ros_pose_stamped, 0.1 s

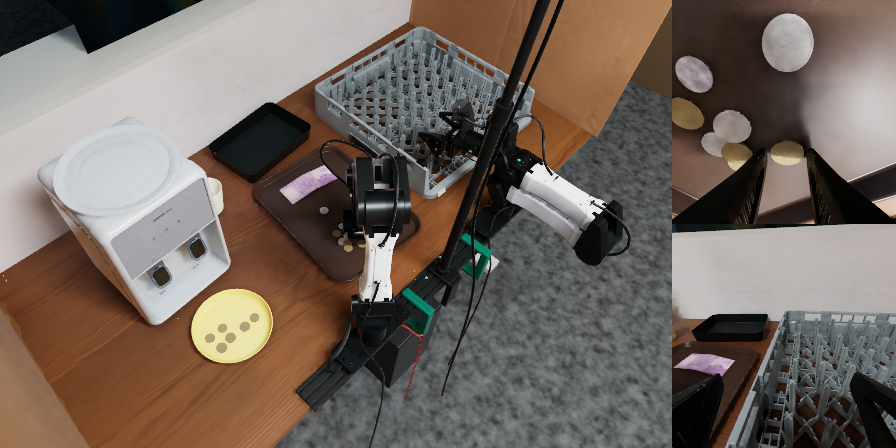R 242 -233 188, 99 11 -8, 11 -99 -2, 93. L 196 70 18, -2 1 -100, -69 -72 1, 30. Camera -302 672 1134, 42 -42 -80, -70 -71 1
right_pose: {position: {x: 0.2419, y: -0.2333, z: 0.1878}, orientation: {x: -0.735, y: -0.035, z: -0.676, w: 0.043}}
right_gripper: {position: 0.0934}
left_pose: {position: {x: 0.1955, y: 0.0701, z: 0.0178}, orientation: {x: -0.927, y: 0.374, z: 0.012, w: 0.001}}
left_gripper: {position: 0.0297}

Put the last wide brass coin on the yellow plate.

right_pose: {position: {x: 0.2419, y: -0.2331, z: 0.1881}, orientation: {x: -0.734, y: -0.035, z: -0.677, w: 0.043}}
left_pose: {position: {x: 0.1956, y: 0.0741, z: 0.0119}, orientation: {x: -0.927, y: 0.374, z: 0.020, w: 0.009}}
left_gripper: {position: 0.0214}
